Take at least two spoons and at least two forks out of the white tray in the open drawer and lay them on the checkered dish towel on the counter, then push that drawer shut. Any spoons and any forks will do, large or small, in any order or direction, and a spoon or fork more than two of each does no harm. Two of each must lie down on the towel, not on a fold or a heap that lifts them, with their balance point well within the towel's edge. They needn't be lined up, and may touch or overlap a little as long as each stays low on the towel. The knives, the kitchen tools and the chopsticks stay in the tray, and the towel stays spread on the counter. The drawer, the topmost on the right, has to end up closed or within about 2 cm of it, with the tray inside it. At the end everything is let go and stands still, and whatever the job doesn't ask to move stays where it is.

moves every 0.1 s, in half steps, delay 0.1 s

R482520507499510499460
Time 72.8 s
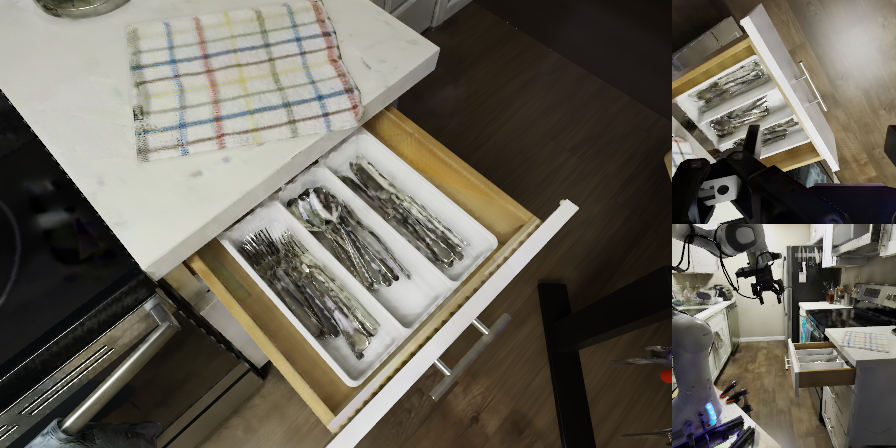C563 R579546292477597503523509403087e714486282

R462538515499518499460
R442556524497526497460
R431568529497532497460
R425572535497534497460
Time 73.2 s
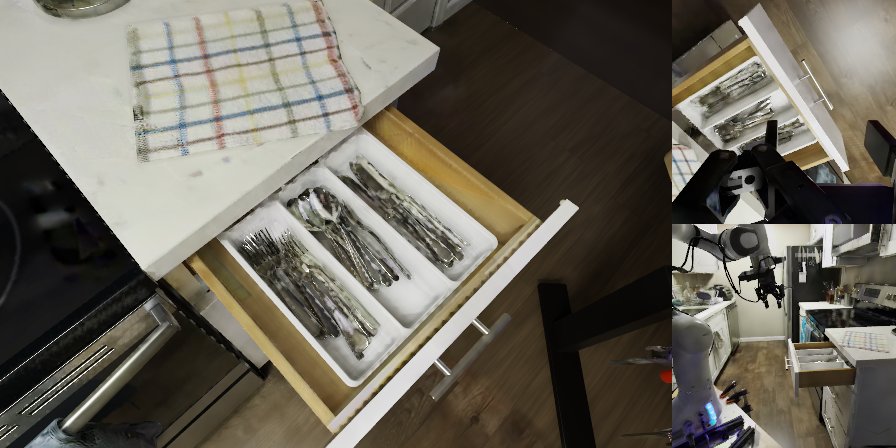C563 R575551293478598504516507402059e710483282

R423572533497534497468
R423568533497534497477
R422564532497536497488
R418560531497536497500
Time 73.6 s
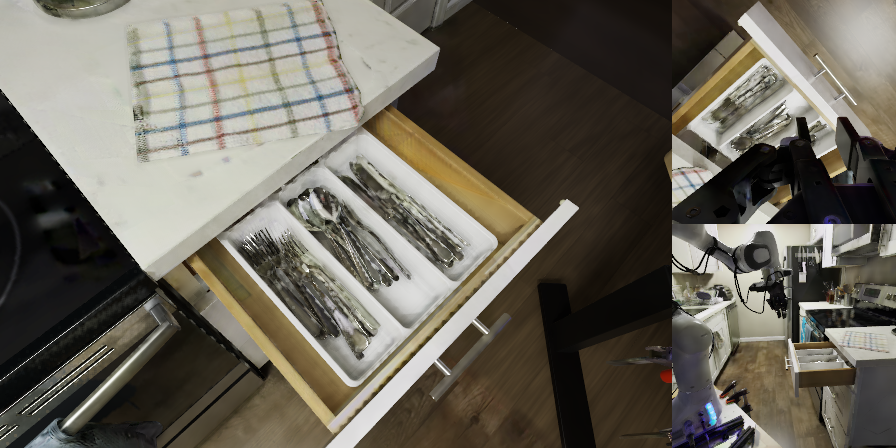C563 R566562297481598505500505400023e697477280

R416560529497536497500
R415560531497534497500
R415562531497534497500
R414562532497534497500
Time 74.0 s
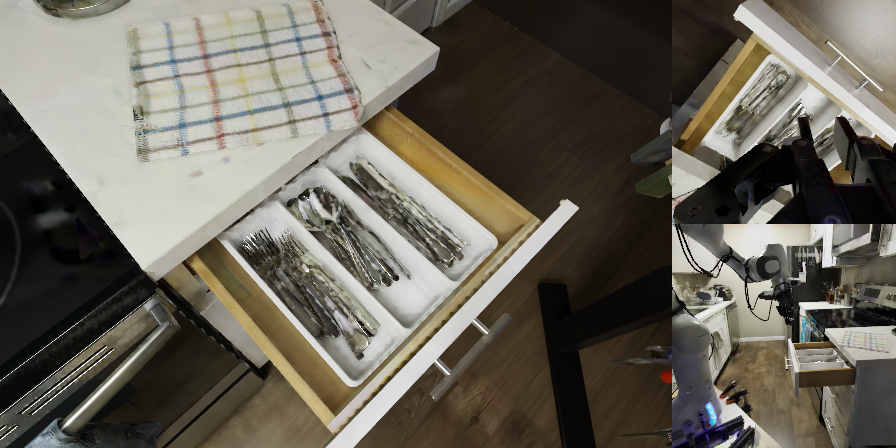C563 R556572301483598507483504402022e681473280

R412562531496536499500
R412564531496536499500
R412564531496534499500
R412564531496534499500
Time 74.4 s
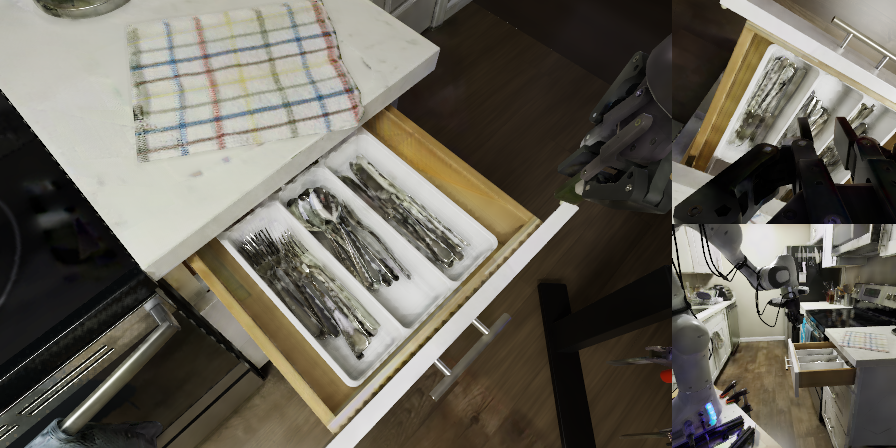C563 R547582305486599508467503406022e665473281

R412564531496534499500
R412566531496534499500
R411566529496534499500
R411566529496534499500
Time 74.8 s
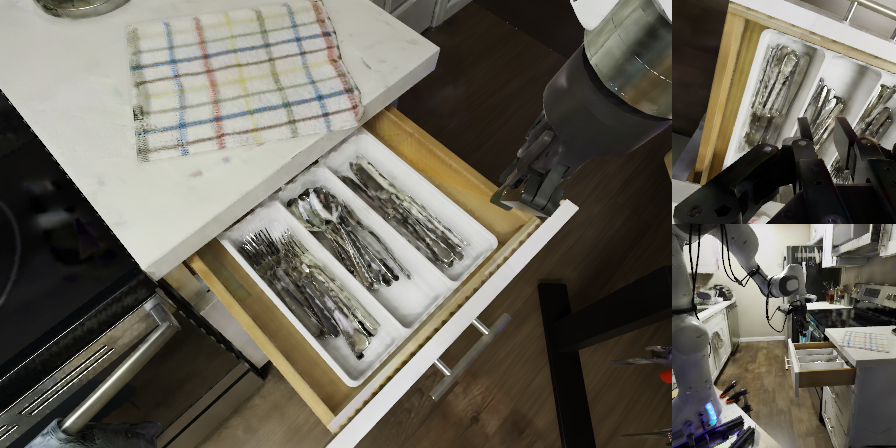C563 R537592309488599508452502412022e649475284

R411566529496534499500
R411568532496536499500
R411568532496536499500
R411568532496536499500
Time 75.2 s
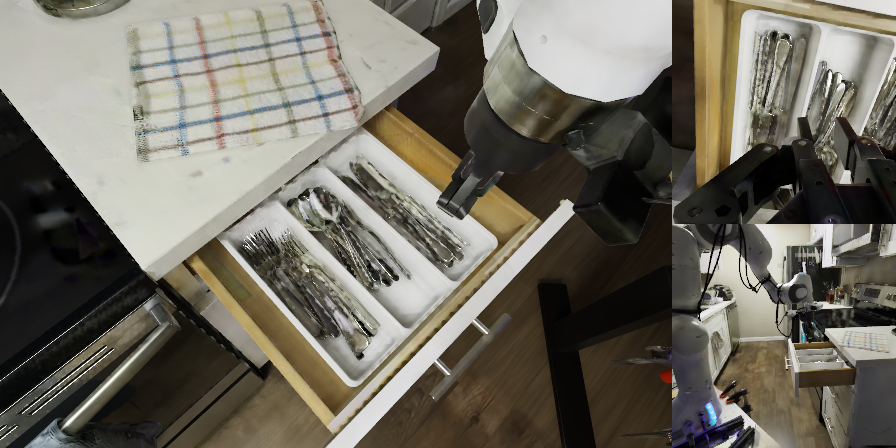C563 R527602312492599508438501422022e635480286

R412568533496534499500
R412568533496534499500
R412568533496534499500
R415570531494534497500
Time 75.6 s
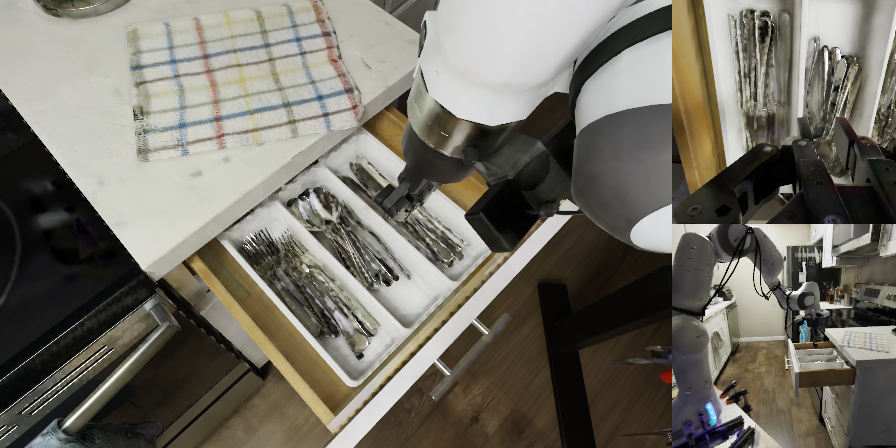C563 R517612316493599508426501433022e622488288

R418570531494534497500
R439550521496524496500
R448548518496518496500
R455544514497514497500
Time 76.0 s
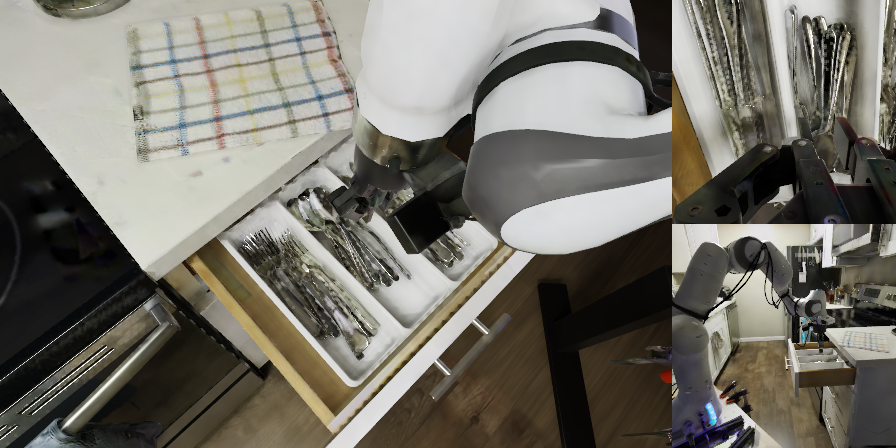C563 R507622320495600507417500444022e611498290

R459540512497514497500
R469532511497512497500
R473528510497508497500
R479524510499506496500
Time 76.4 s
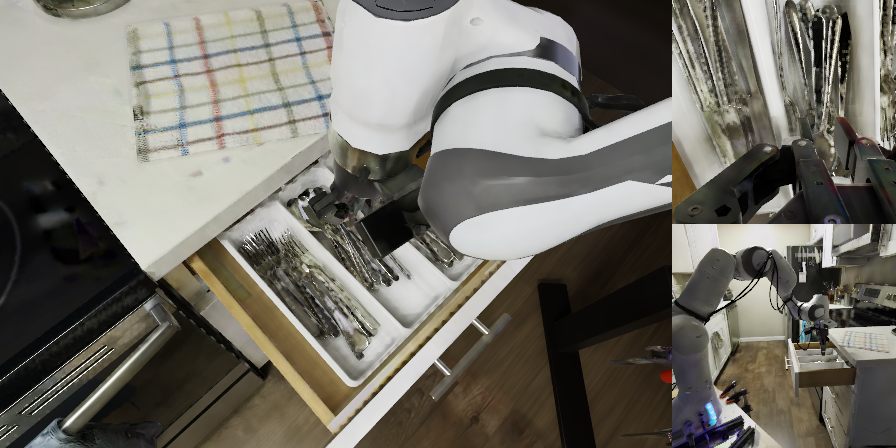C563 R503628321495600507415499448022e606504291

R482520507499506496500
R484518507497506497500
R486518506
R486516506
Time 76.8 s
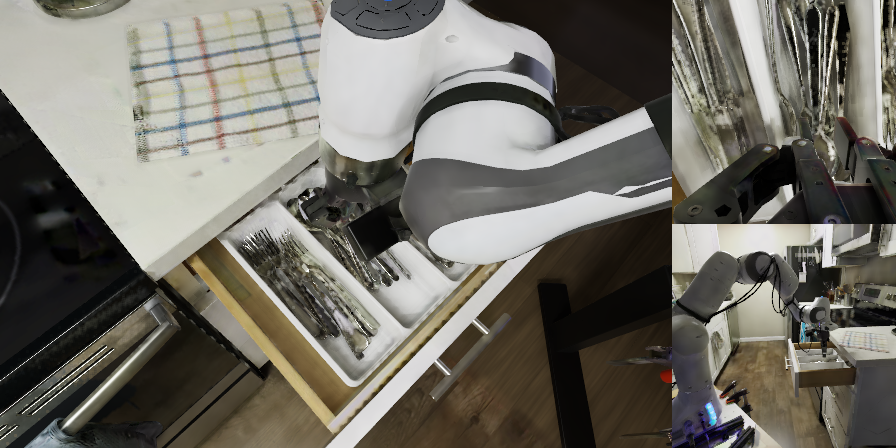C563 R501632322496600507414500449022e603507292

R486516506
R487514507
R489510506
R491504506
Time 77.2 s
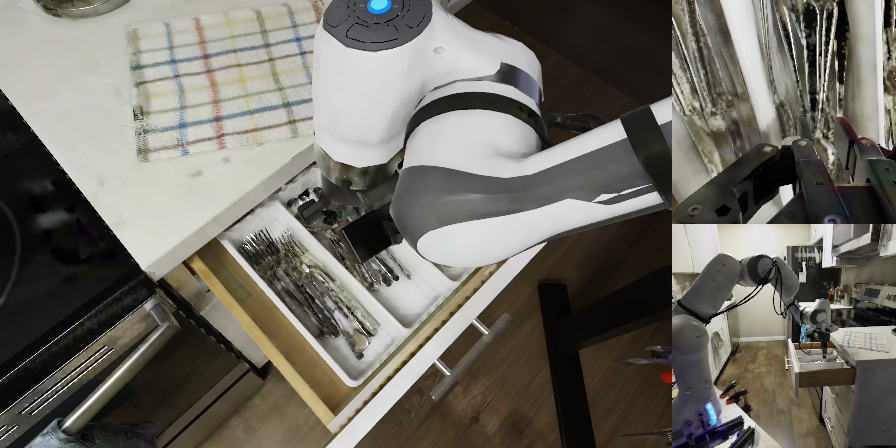C563 R499634322496600507414500449022e602509292

R493500504
R494498506
R496498504
R496498504
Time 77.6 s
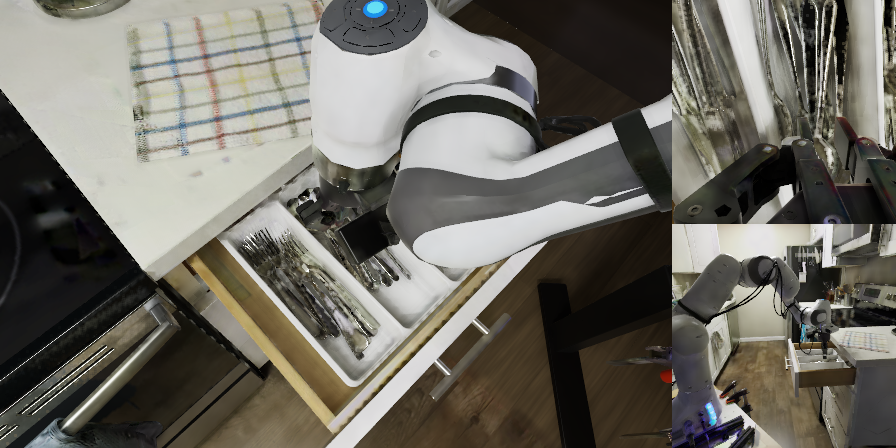C563 R499635322496600507414500449022e601510292

R497498503
hold
hold
hold
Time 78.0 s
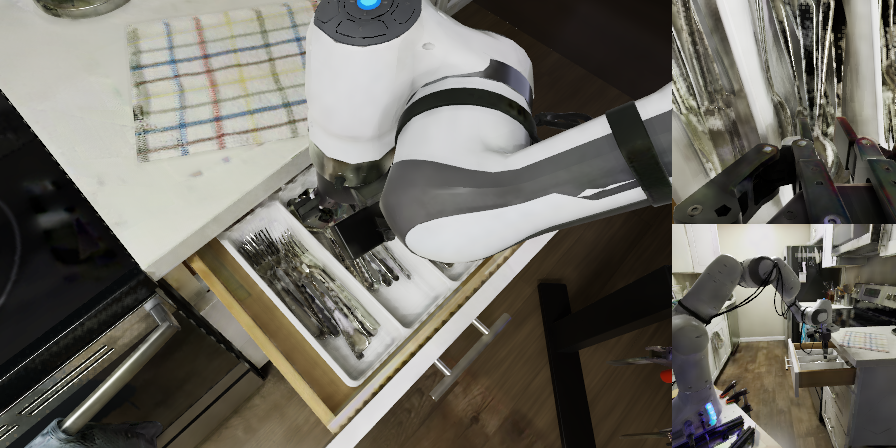C563 R498634323496600506413500450022e601511292

hold
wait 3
R500510497
R500518497
R497524497
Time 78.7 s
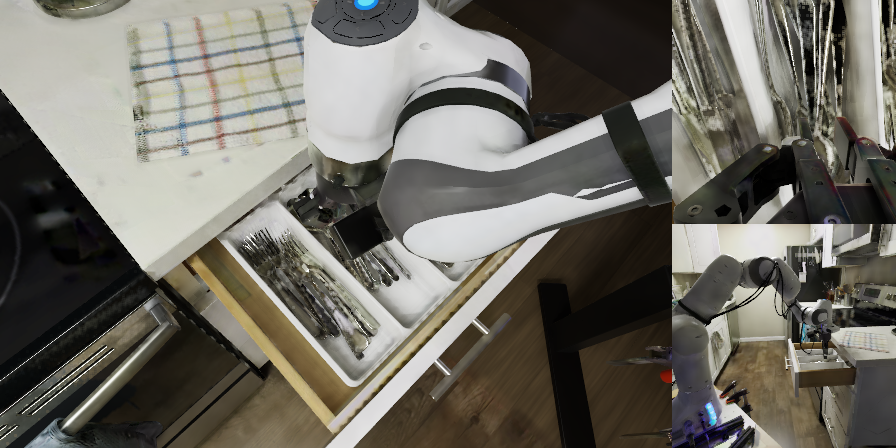C563 R499635323497600506413500451022e601511293

R496524496
R493522496
R492520497
R492518497
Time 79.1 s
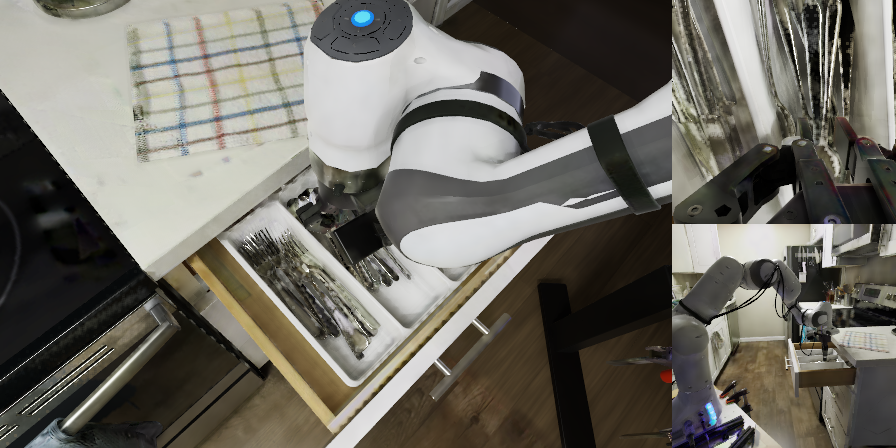C563 R499638323498600506413501451022e600513293

R489516497
R489514497
R489510497
R489508497
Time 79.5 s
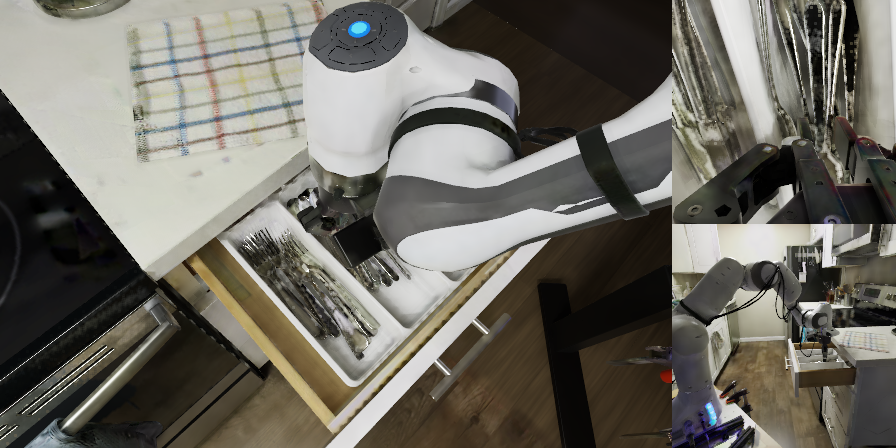C563 R500640323499600505413502451022e599514293

R489506497
R489504497
R489502497
R489502497
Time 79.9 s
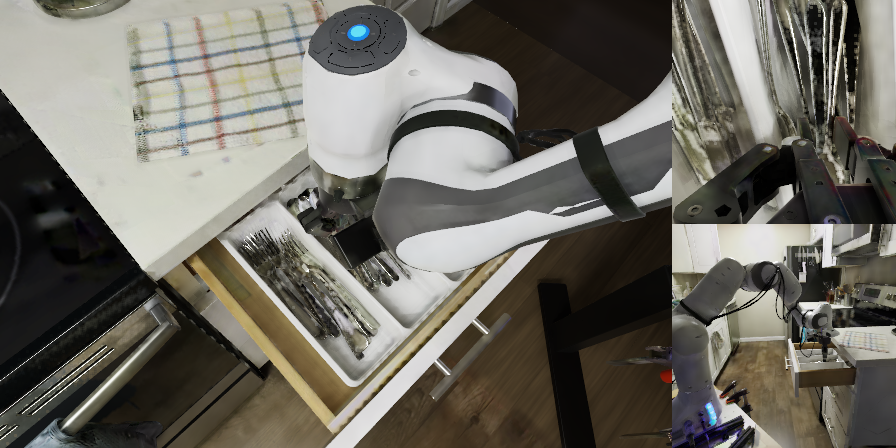C563 R499641323499600505413502451022e599514293

R492502497
R496504496
hold
hold
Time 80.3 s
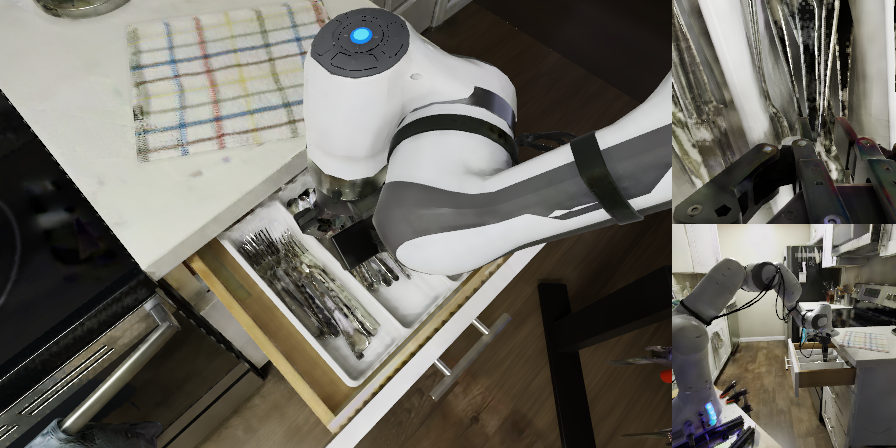C563 R498641323497600506413500451022e599515293

hold
hold
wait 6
R503498500501500499478
R501498501501500499478
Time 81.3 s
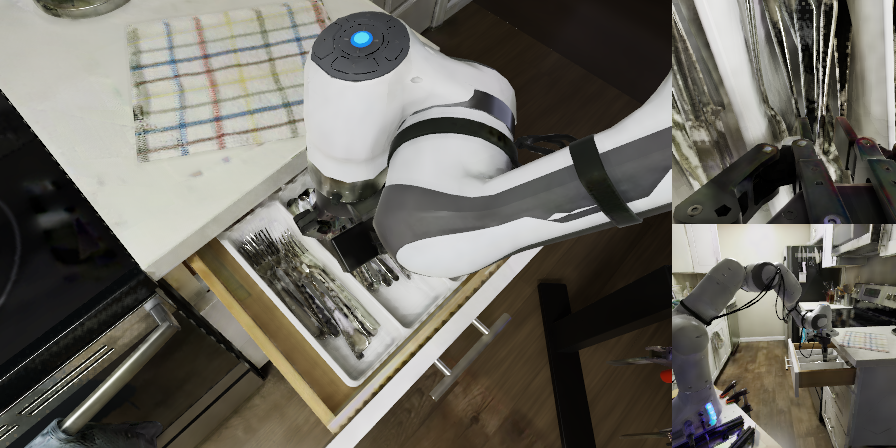C563 R498641322497600506413500451020e599515293

R501498501501500499481
R503498503501500499491
R503496503501500499493
R503496503501500499493
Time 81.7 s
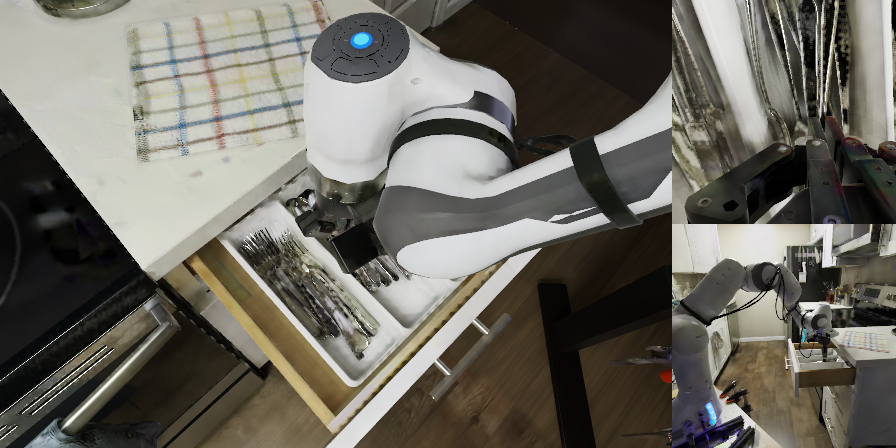C563 R498642322497600506413500451006e599515293

R507474499500500500493
R510454493
R528422483
R547398473
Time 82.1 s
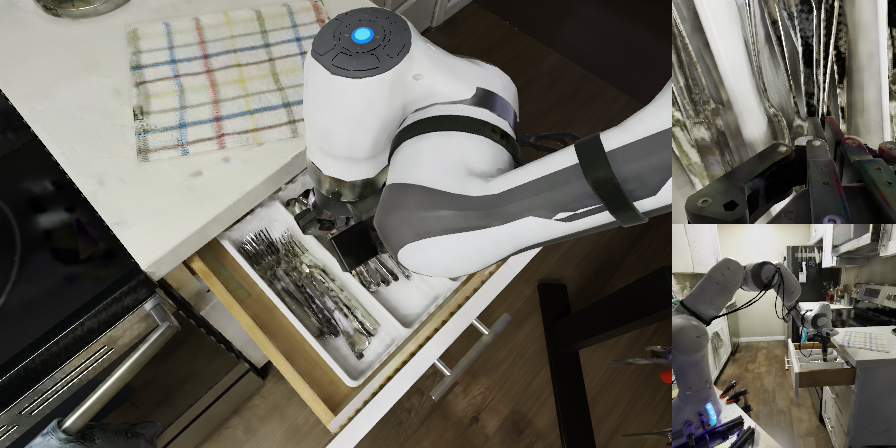C563 R497639322496600506413499451006e600513292

R569398482
R585408495
R595422508
R599434518
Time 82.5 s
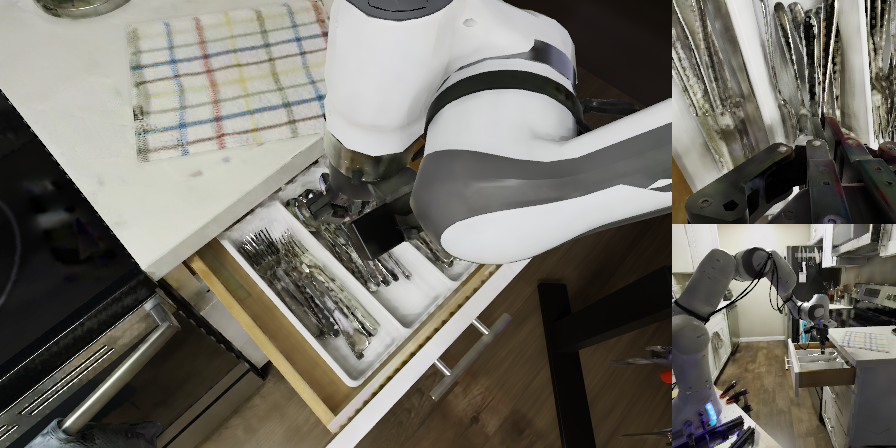C563 R503626320495600506413498451006e606503290

R575454513
R551470506
R528484500500494497494
R516494499500494497494
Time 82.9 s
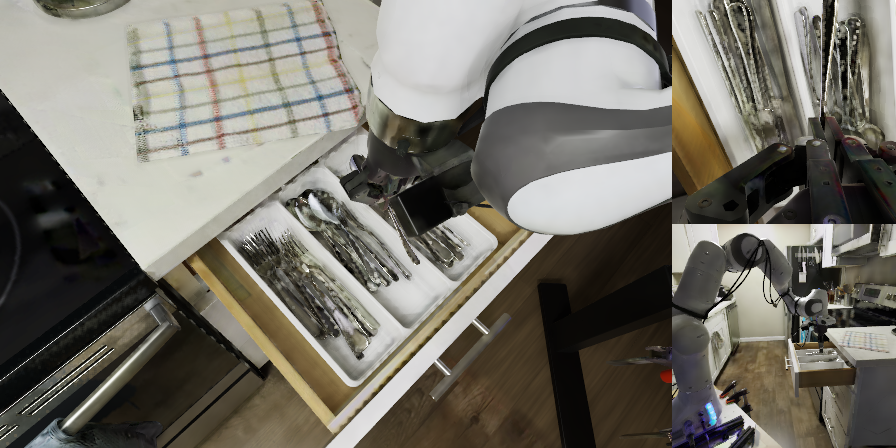C563 R512620322496600506412499453006e613495290

R510496501500494497494
R507496501501494499494
R504494501
R504494501
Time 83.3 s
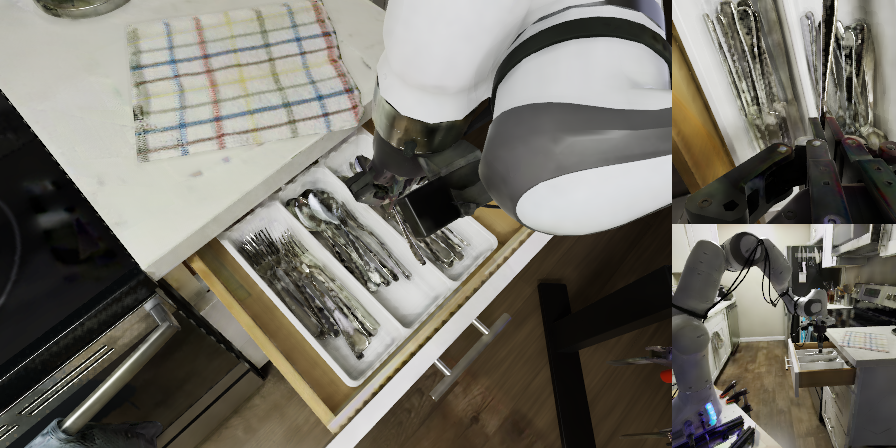C563 R513620322497600506412500452006e614494290

R501494501
R500496500
hold
hold
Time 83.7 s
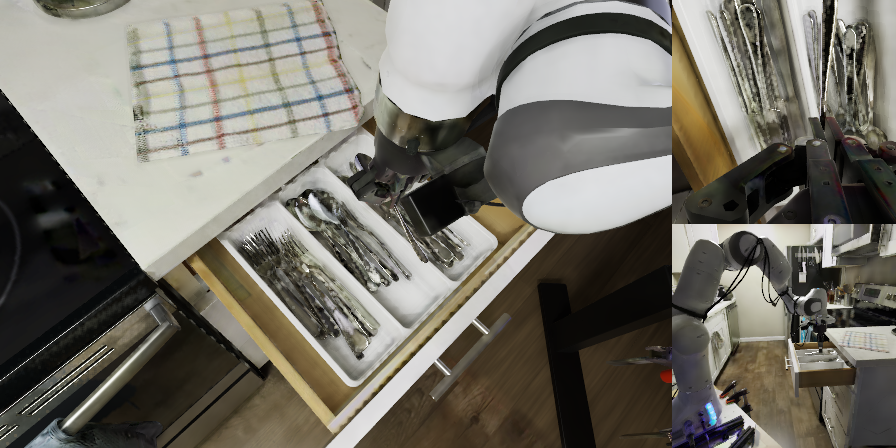C563 R514619322496600507413500451006e615494290

hold
hold
hold
hold
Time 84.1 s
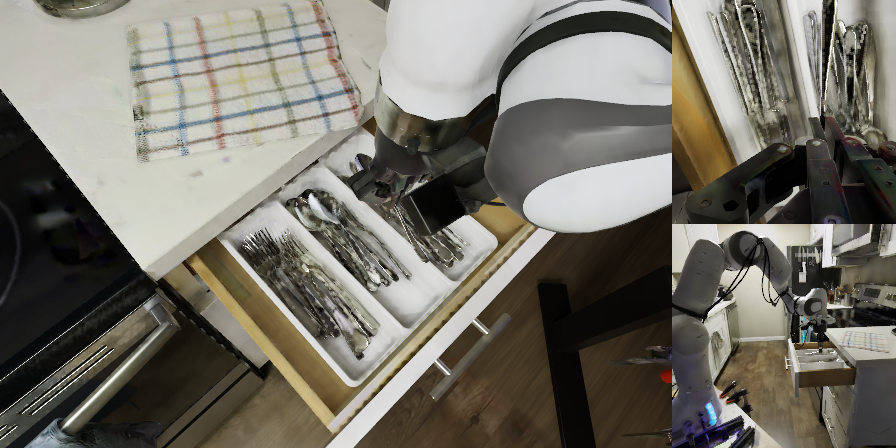C563 R514619322497600506413500451006e615493290

hold
R501460499499502501494
R506418497496504504494
R499380504496506507494
R494356511493506510494
R480376525491508511494
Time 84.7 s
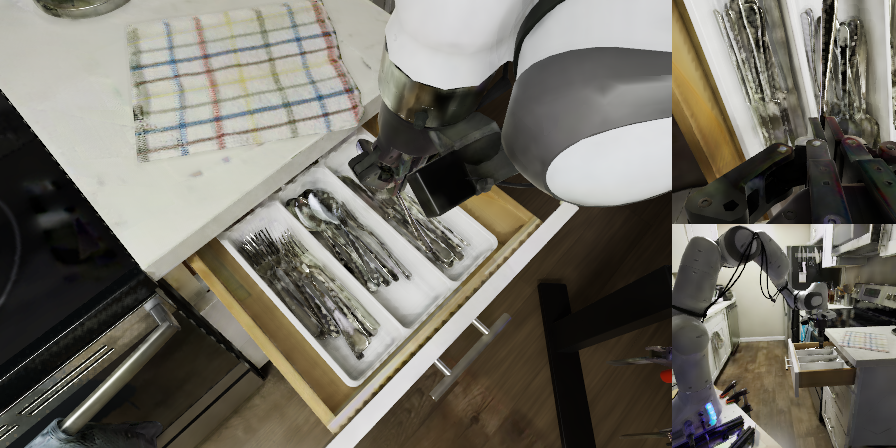C563 R514609323495600506412499452006e619490290

R464406538491508511494
R446450551491506508494
R432482559491506508494
R420504565491504506494
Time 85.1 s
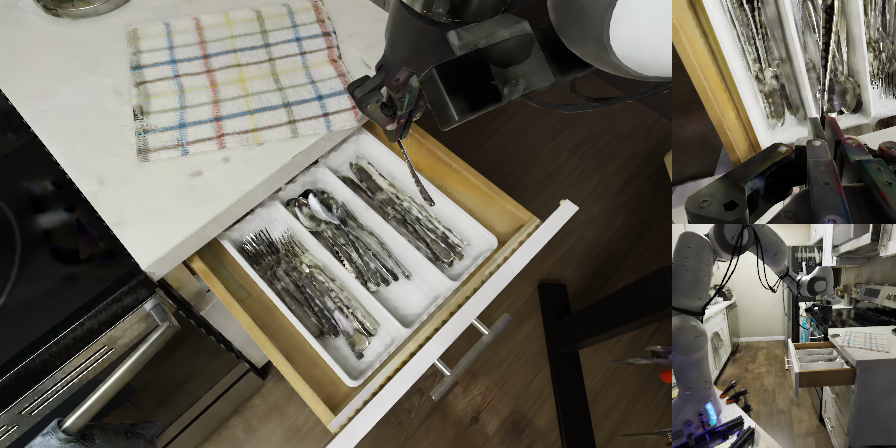C563 R511592329490599504411493455006e624487291

R410516569491504506494
R405522569493504507494
R401522570493504507494
R402520569493504507494
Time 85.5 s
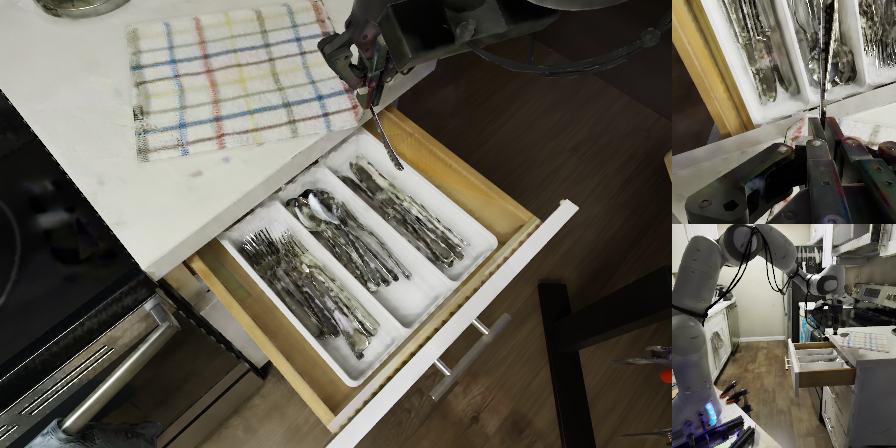C563 R504592340487599502410490457006e618492295

R399518569493504507494
R399516569491504508494
R401518567491502508494
R419518546493502507494
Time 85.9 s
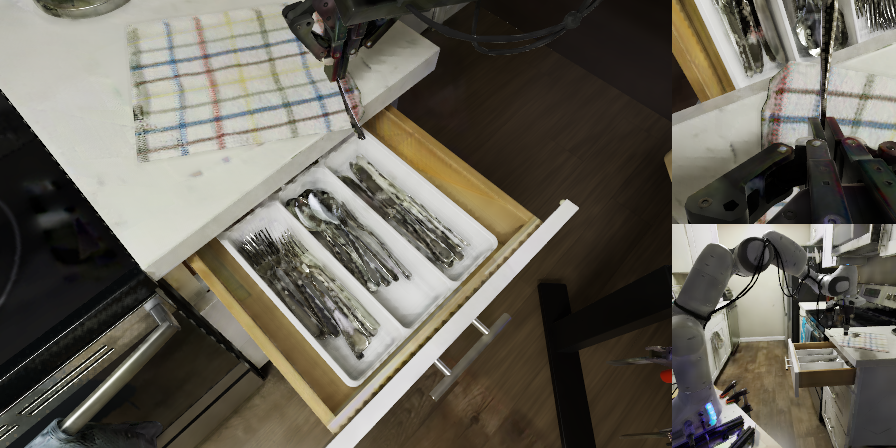C563 R494592350485599501409486460006e611500301

R422524541494500506494
R428528532494500506494
R429528531496500507494
R438526522496500507494
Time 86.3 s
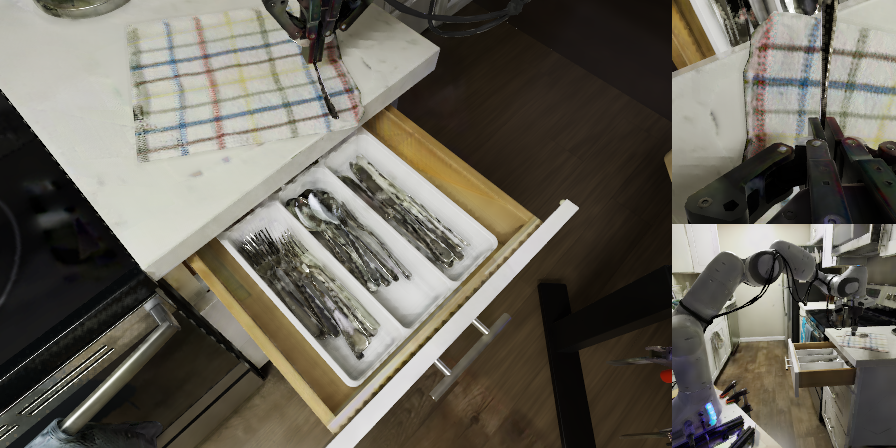C563 R488593358483599499409485461006e605510306

R448532515496500504494
R455534508496498504494
R458534503496498504494
R459532501496498504494
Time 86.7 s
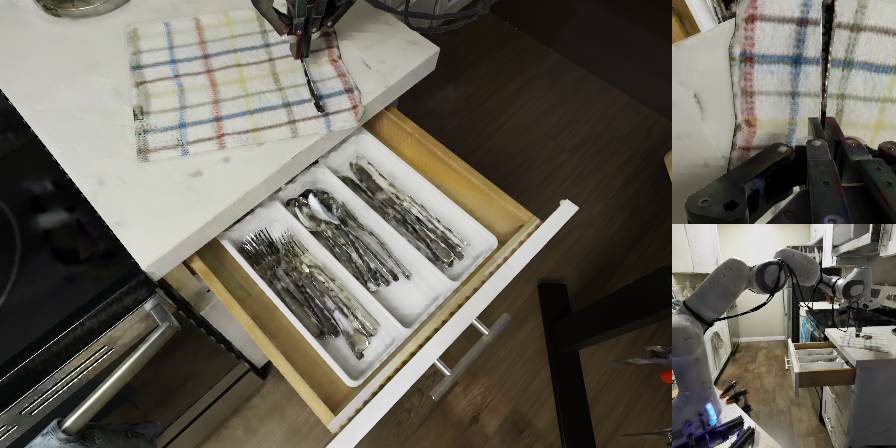C563 R484596362483598499409484462006e602516309

R463532500
R465530498
R466530500
R467528496
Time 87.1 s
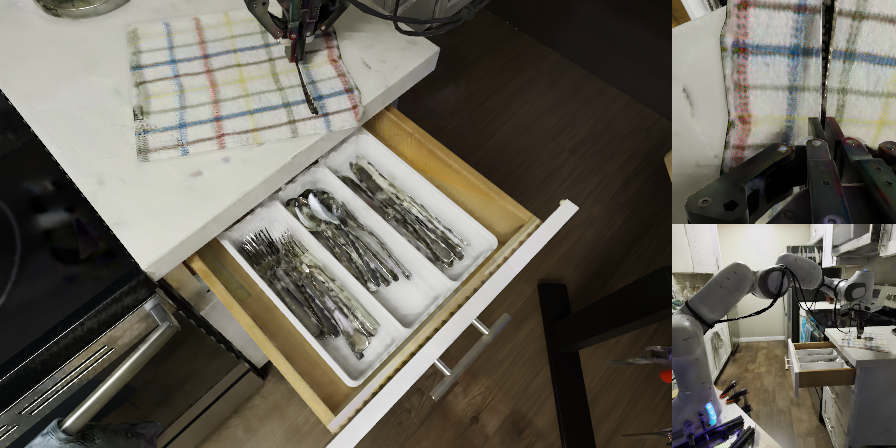C563 R482598364483598499409483462006e601521310

R470524493
R473520490
R475516489
R476514487
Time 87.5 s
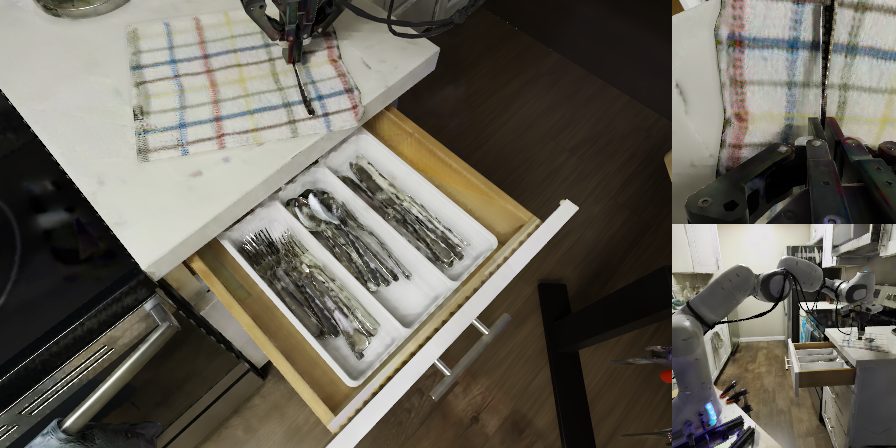C563 R481600365482598499409483462006e600524311

R477514486
R479512490
R486508494
R490502496
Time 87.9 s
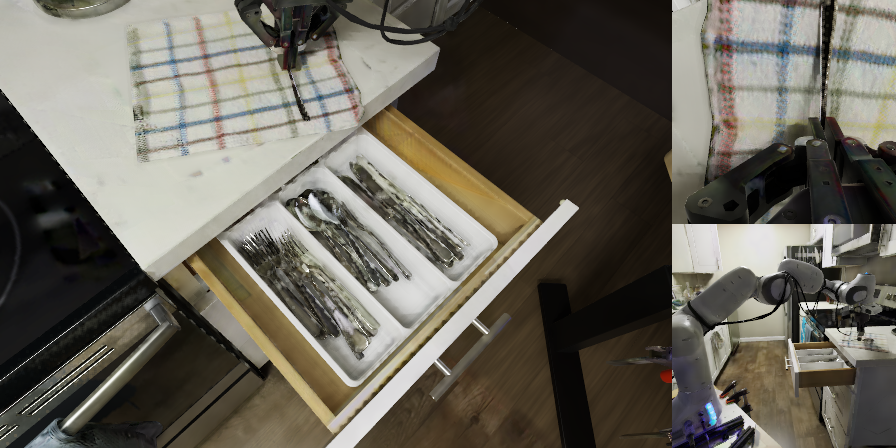C563 R479602363481598497409482462006e599526312

R494498497
hold
hold
R504498501
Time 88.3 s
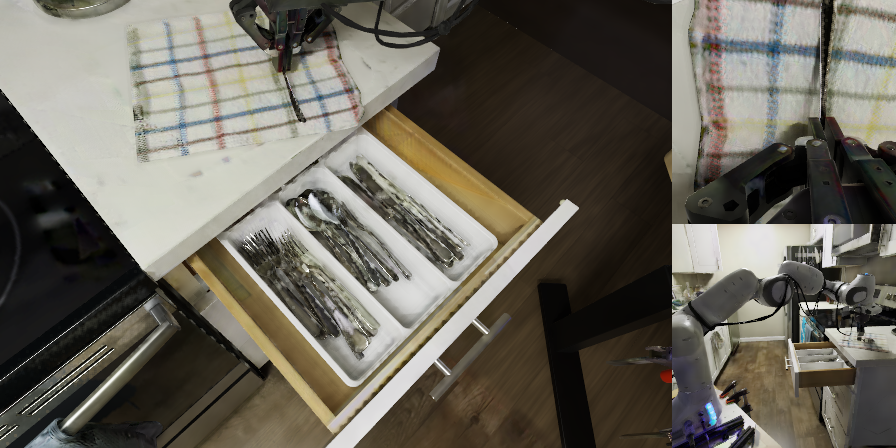C563 R478602363481598497410481461006e598528312

R506498503
R506500503
R506500503
R504500501
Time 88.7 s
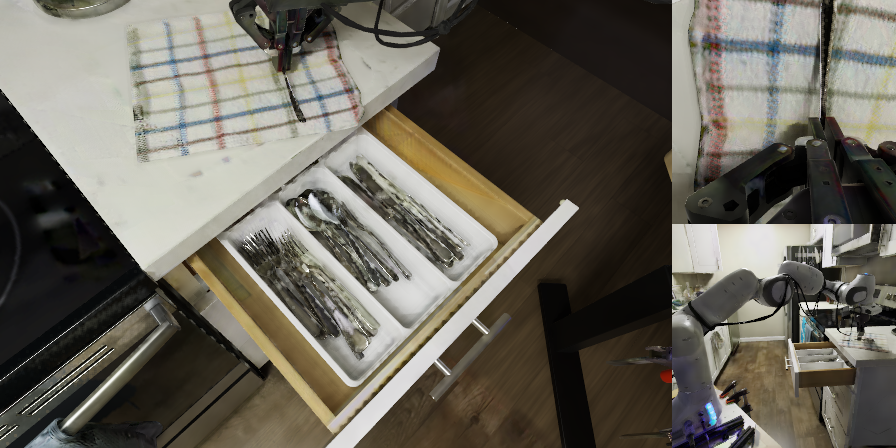C563 R478602363481598497410481461006e598528312

hold
hold
hold
R503498497500500500516
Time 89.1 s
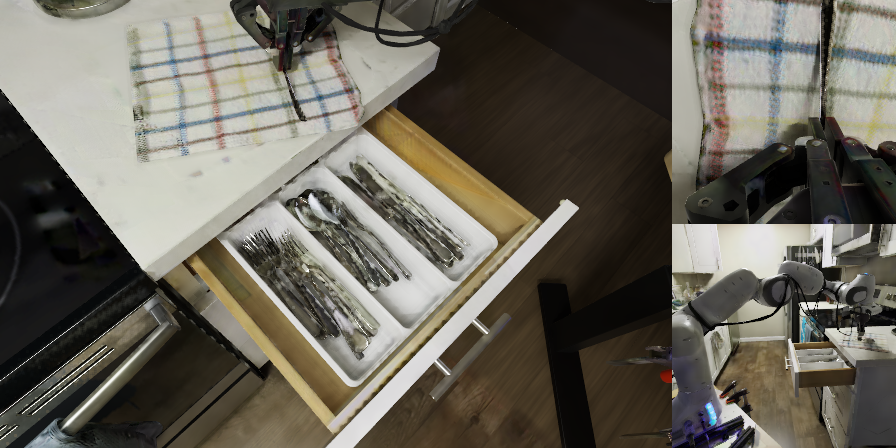C563 R478602363481598497410481461006e598528312

R501498499500500500516
R501498499500500500515
R503496500500500500506
R513478485501500499492
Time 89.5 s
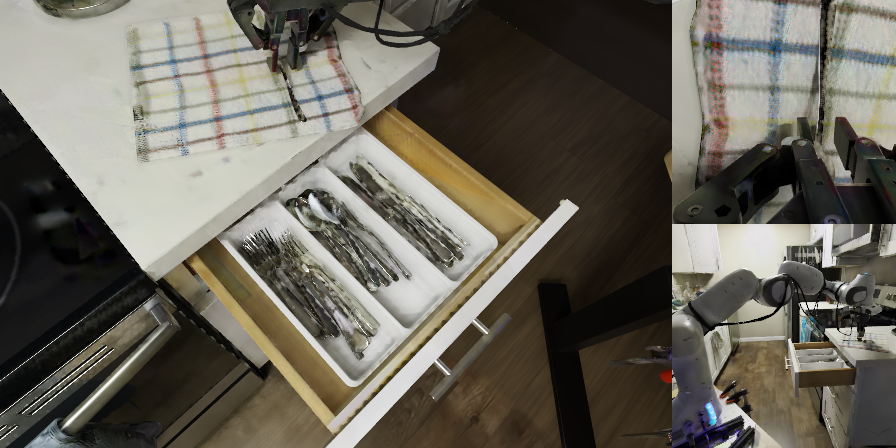C563 R478602363481598497410481461022e598527311

R524460468501498499492
R537460444506494497494
R547468428507490496500
R556484420511488494500
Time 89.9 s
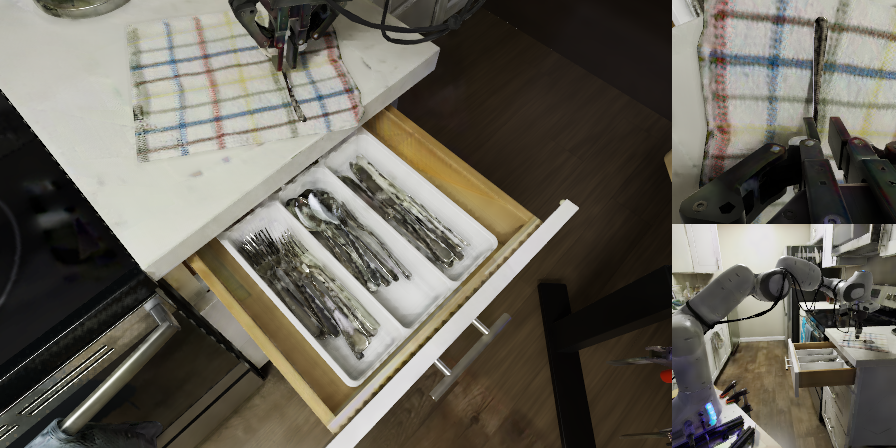C563 R479598359482598497410482460014e600521308

R561496417513486493500
R566504418514484492500
R567504420516484493500
R564506423514484494500
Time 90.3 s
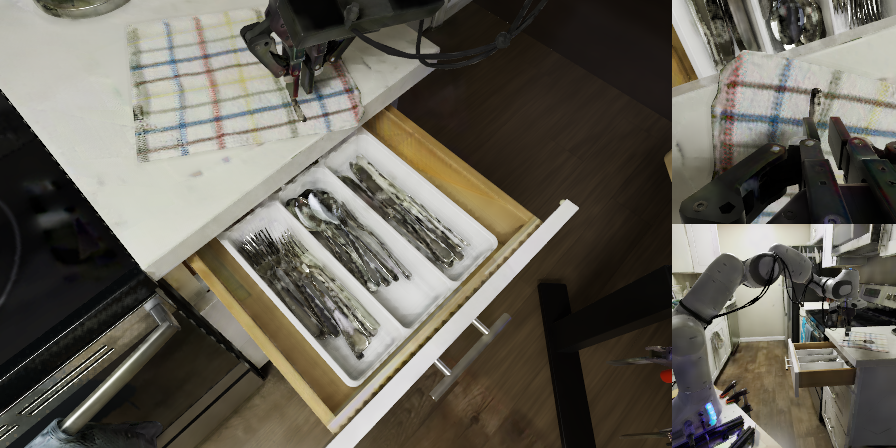C563 R486597346486599500412487454014e604509301

R561508423516486496500
R556524428516486496500
R550536434514488497500
R540556446513490499500
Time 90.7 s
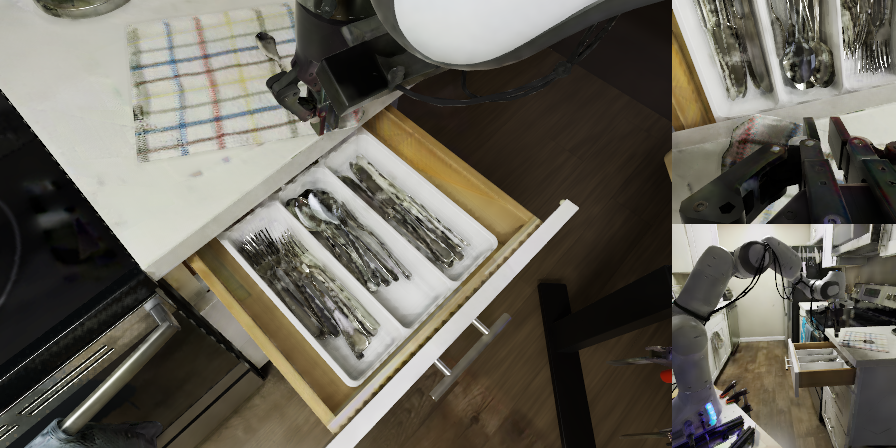C563 R493599334490599504415493447014e609501294

R531568458513490499500
R521578470511492500500
R513580476511492500500
R503584480510494501500
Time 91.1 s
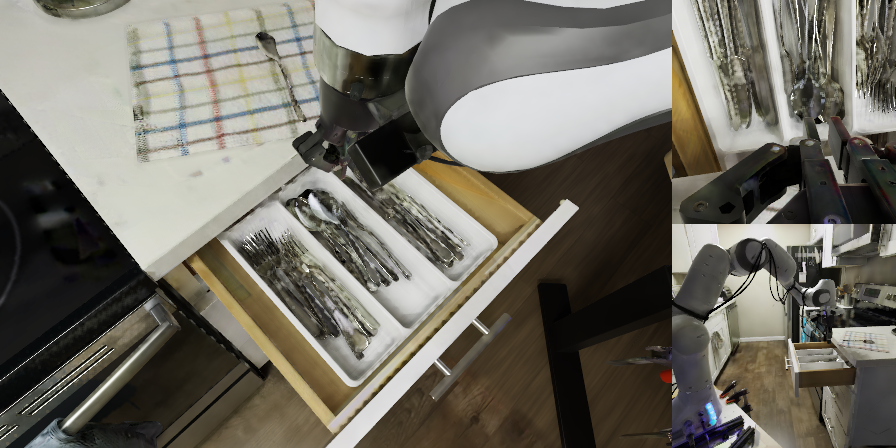C563 R499610326493600506418497443014e610499290

R497586483510494501500
R490564490508496503500
R486562494508496503500
R483554497508496506500
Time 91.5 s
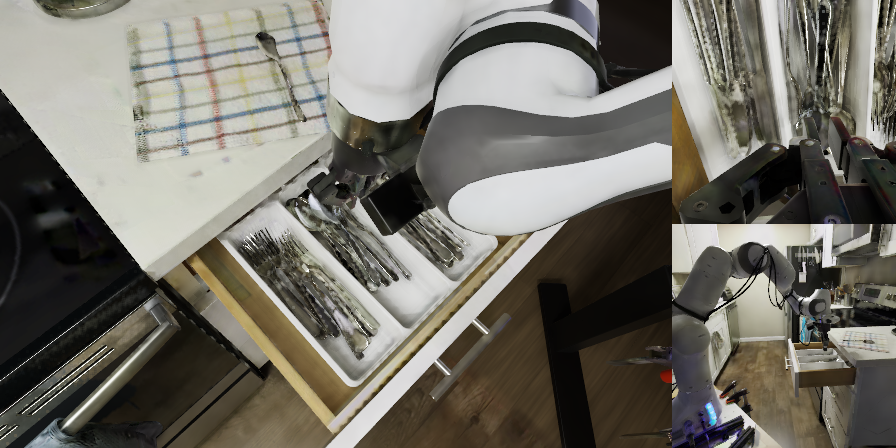C563 R502621323494600508419500441014e608501289

R483552497508496506500
R483542497507496504500
R483538497507496504500
R479532498507498504500
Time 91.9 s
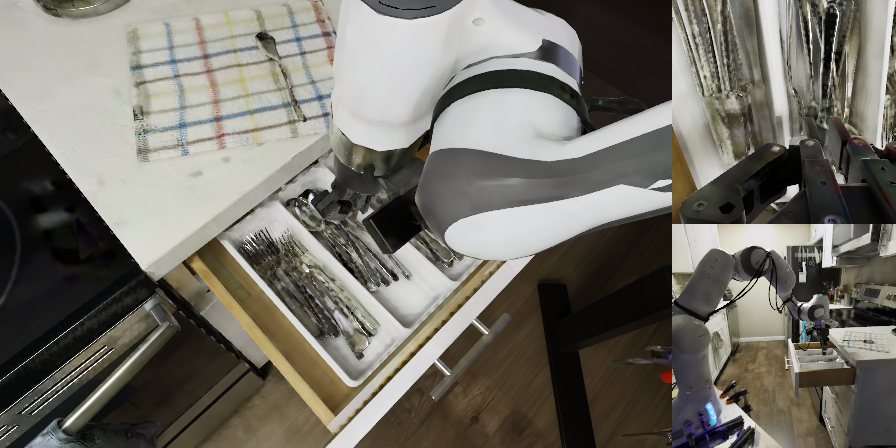C563 R503628323494599508419500441014e606504289

R480530500506498506500
R480528500506498506500
R480528500506498506500
R480528500506498506500
